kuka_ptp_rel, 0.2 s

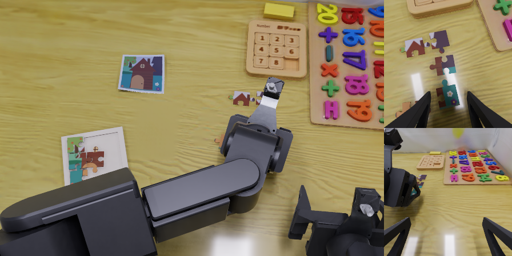R joints 13 12 7 -114 -10 -11 31, 387 -223 78, 93 1 -36, 0 -100 -3, 99. L joints 43 6 -72 66 42 50 -51, 509 -113 21, 57 -16 -81, -27 -96 0, 49. Camera 108 -27 760, 49 4 -87, 8 -100 0

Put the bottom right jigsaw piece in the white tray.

R: GRIP(99.7)
L: PTP_REL {A1 -0.35, A2 0.08, A3 0.16, A4 -0.70, A5 0.20, A6 -0.53, A7 0.84}
